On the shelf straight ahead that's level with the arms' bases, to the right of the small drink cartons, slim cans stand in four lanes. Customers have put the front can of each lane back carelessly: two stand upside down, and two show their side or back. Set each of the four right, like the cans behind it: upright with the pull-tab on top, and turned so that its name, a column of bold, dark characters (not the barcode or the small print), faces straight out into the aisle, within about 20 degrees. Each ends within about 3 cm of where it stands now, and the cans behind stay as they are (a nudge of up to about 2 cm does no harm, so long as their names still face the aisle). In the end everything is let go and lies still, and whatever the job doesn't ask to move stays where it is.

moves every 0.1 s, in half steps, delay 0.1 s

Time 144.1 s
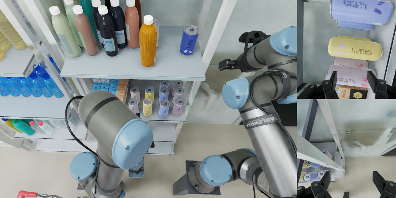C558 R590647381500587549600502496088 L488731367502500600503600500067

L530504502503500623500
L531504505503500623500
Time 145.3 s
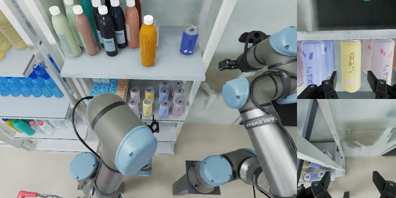C558 R590647381500587549600502496088 L499731369503500600400500503067

L500504524
L500506550500504500500
L502506564
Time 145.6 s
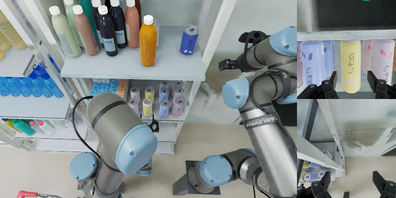C558 R590647381500587549600502496088 L499732371503500600400500503067

L503504558501506498500
L502502545
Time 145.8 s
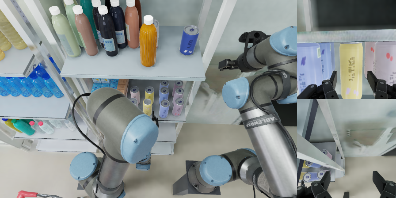C558 R590647381500587549600502496088 L499732377504500600400500504067

L501502538
L502500521500500500495
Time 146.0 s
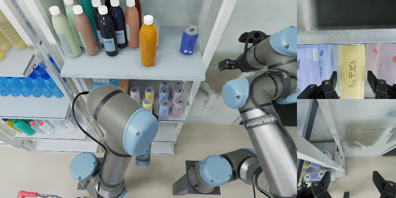C558 R590647381500587549600502496088 L500733381506500600400500506067

L502500510500500500495
L499500502500500500460
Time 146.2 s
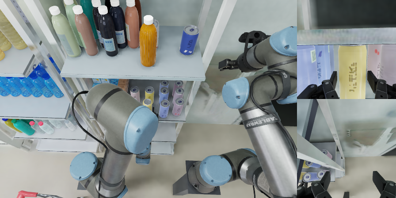C558 R590647381500587549600502496088 L500733383505500600400500505065

L501498503500500500460
L499488487499500497460
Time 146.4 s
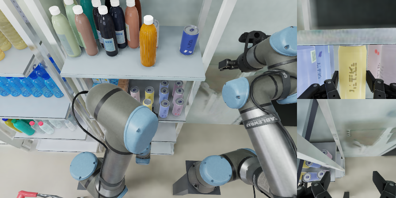C558 R590647381500587549600502496088 L500733383505500600400500505057

L499478471499500493460
L498472440499500473460
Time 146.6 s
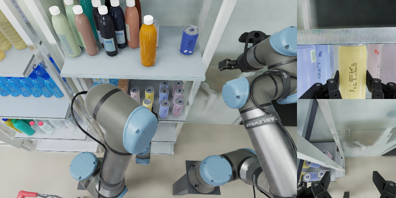C558 R590647381500587549600502496088 L500732382505500600400501505054

L497476422498498455460
L498482420497498418490
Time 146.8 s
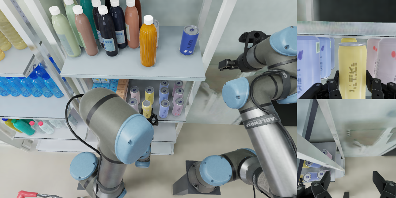C558 R590647381500587549600502496088 L499730376505501600401509505054

L498484434496498394490
L500488461495500373490
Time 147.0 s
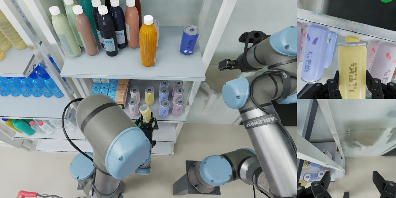C558 R590647381500587549600502496088 L499728369504500600406534504054

L502490475495500371490
L502492490494498369490
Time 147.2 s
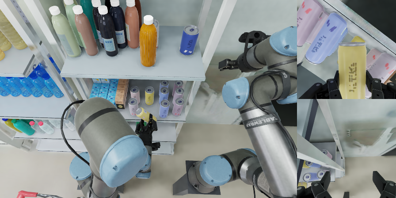C558 R590647381500587549600502496088 L499727366505500600427568503054

L503494493496498369490
L501496498494498369490
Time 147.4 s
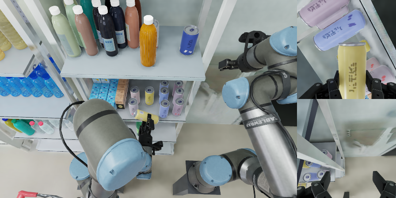C558 R590647381500587549600502496088 L499727365504500600460592501054

L503498499496498369490
L504500502496498369490
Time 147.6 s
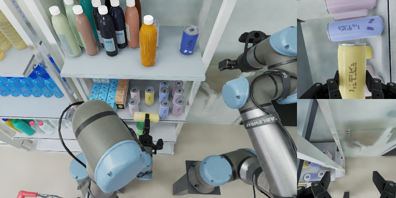C558 R590647381500587549600502496088 L499727364503500600500600500054

L504500502496498369490
L502504510496500369490
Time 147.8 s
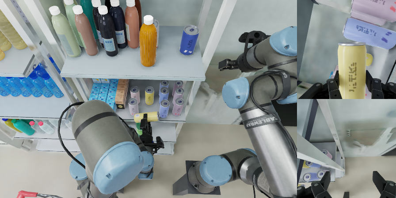C558 R590647381500587549600502496088 L499727364503500600540592499054

L504504517497498368490
L504506537498498375490
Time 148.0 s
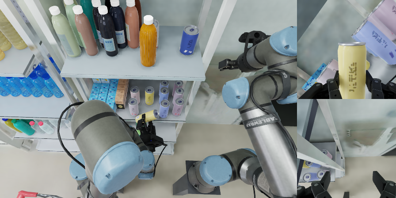C558 R590647381500587549600502496088 L499727365503501600573568498054

L503510552498498381490
L503512569499500417490
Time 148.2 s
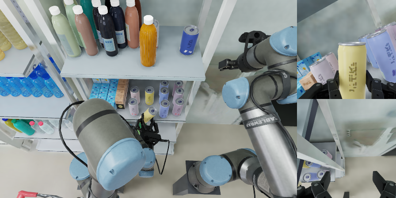C558 R590647381500587549600502496088 L500728368502500600594535498054

L504512576499500443490
L503512567500500476490
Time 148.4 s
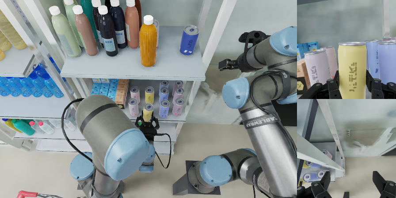C558 R590647381500587549600502496088 L500729375502500600600509498054

L501514553500500485490
L501510527
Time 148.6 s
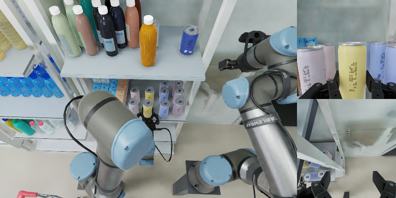C558 R590647381500587549600502496088 L500730380502500600600501498054

L501504513
hold
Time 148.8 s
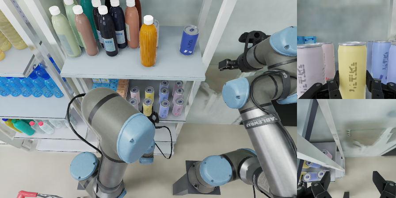C558 R590647381500587549600502496088 L500731383502500600600500498054

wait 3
L502500501
L500502500500500500514
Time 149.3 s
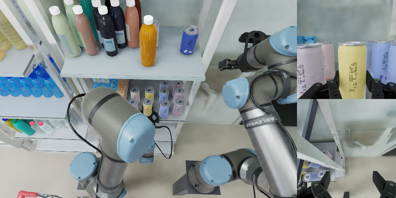C558 R590647381500587549600502496088 L500731383502500600600500498054

L500502500500500500514
L503498464500504511514
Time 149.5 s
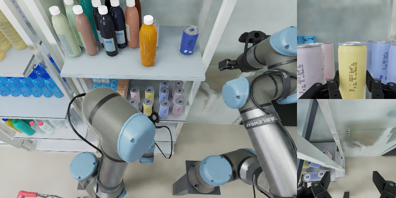C558 R590647381500587549600502496088 L500731383502500600600500498057

L504494427500508524508
L516480404503514528519
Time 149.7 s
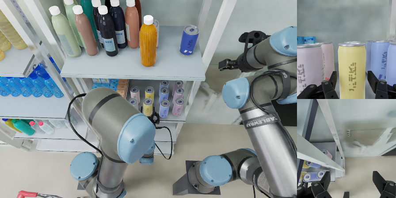C558 R590647381500587549600502496088 L500731380503500600600503497068

L527468414506514522520
L544454425506516511519
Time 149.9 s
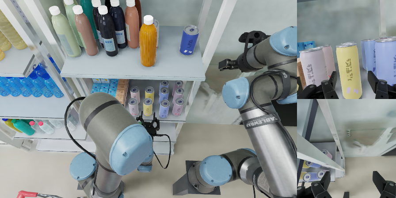C558 R590647381500587549600502496088 L502729371508499600599512493076

L551448433507516510505
L536462459505510504500
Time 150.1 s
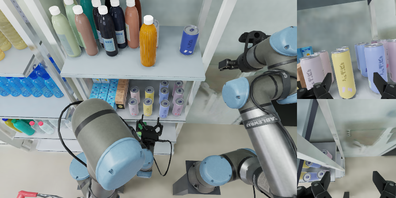C558 R590647381500587549600502496088 L506725365512498599598516488087

L516482483
hold
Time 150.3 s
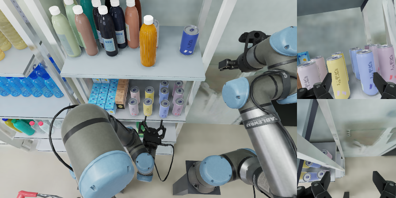C558 R590647381500587549600502496088 L509722361516496599597518485087

hold
hold
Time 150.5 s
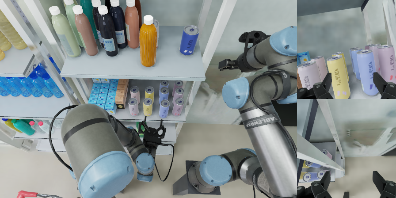C558 R590647381500587549600502496088 L509722361515496599597517485087

hold
hold
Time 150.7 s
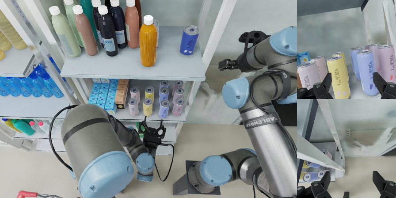C558 R590647381500587549600502496088 L509722361515496599597518485087

hold
hold
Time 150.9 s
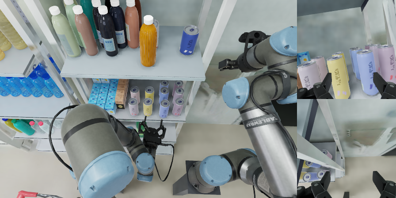C558 R590647381500587549600502496088 L509722361515496599597518485087

hold
hold
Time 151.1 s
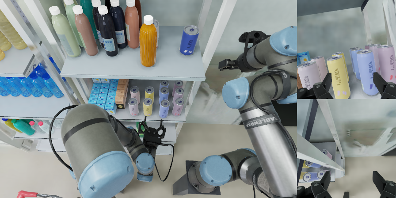C558 R590647381500587549600502496088 L509722361515496599597518485087

hold
hold
